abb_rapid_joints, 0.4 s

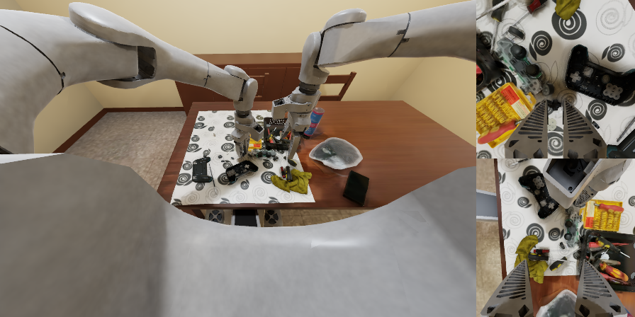R joints 15 -54 -104 -124 22 -68 67, 188 -181 134, 0 0 -100, 100 0 0, 119. L joints -9 16 117 -84 -18 24 -62, 250 7 18, 0 0 -100, -78 63 0, 35. Base. Head 0 51. Camera -237 25 560, 64 1 -77, 0 -100 -1
T_ROB_R: MoveAbsJ [15.1,-53.6,-104.0,-123.9,22.4,-68.0,67.4], vmax, fine, tool0;
T_ROB_R: g_MoveTo 118.9;
T_ROB_L: MoveAbsJ [-8.7,16.0,116.6,-84.1,-18.5,24.4,-61.9], vmax, fine, tool0;
T_ROB_L: g_MoveTo 34.8;
Set_base [0.0,0.0,0.0];
Set_head [0.0,50.6];

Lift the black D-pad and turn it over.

T_ROB_L: MoveAbsJ [-8.5,16.0,116.7,-84.3,-18.3,24.7,-61.7], vmax, fine, tool0;
T_ROB_L: g_MoveTo 35.8;
Set_head [0.0,50.5];
